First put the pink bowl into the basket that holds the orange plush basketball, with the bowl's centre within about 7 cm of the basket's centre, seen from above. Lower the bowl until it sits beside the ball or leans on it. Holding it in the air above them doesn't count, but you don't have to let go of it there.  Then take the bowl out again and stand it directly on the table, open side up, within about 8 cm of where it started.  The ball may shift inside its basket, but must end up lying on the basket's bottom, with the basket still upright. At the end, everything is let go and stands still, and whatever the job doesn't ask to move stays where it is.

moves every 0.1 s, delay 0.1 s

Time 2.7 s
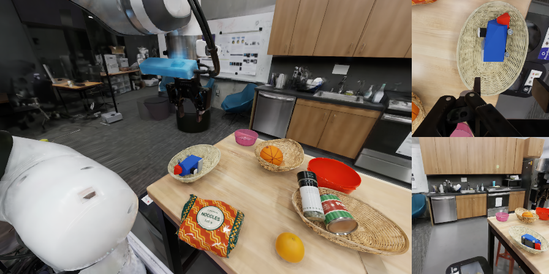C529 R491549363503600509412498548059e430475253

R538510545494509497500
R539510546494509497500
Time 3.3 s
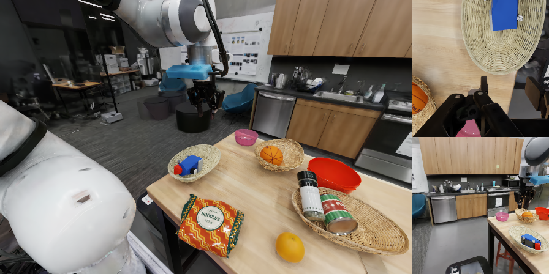C529 R503554380507600501418505558050e441465276

R538510546495509497500
R538510546495509497500
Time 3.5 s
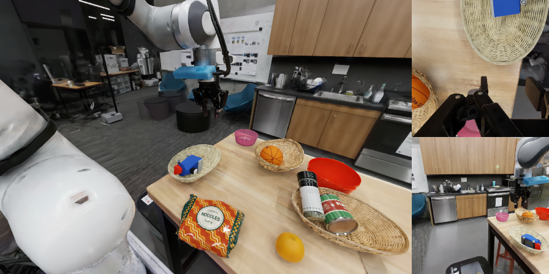C529 R508556385508600499421508561050e446464284

R538510547495509497500
R538510546495508496500
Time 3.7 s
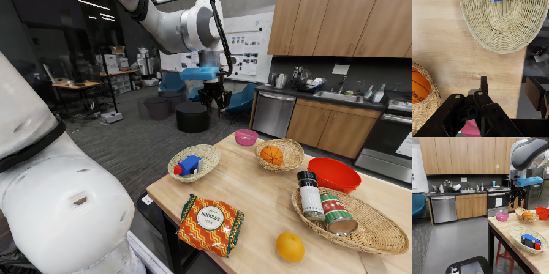C529 R512557391509599496423510564050e450464291

R538510546495508497500
R537510545495509497500
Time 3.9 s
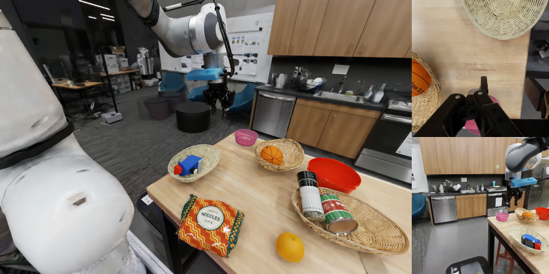C529 R517559398511599495426512566050e455465298

R536510543494509497500
R536510542492512497500
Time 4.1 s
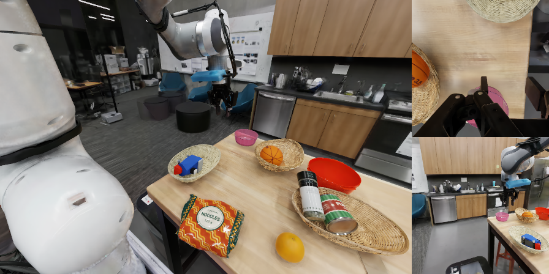C529 R521561404512599493429514569050e460467305

R535511542491514496500
R530509536491513496500
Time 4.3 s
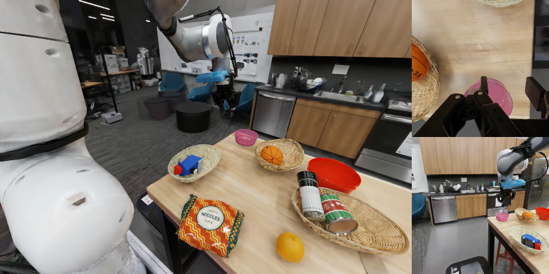C529 R526563409514599490433517572050e464469311

R528513537493510497500
R527516537495507498500
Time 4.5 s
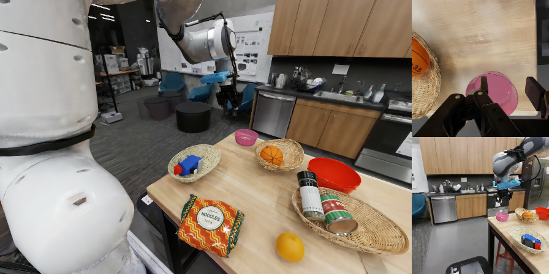C529 R530565414514598486437520575050e469473318

R527517536496505499500
R528523534497503499500
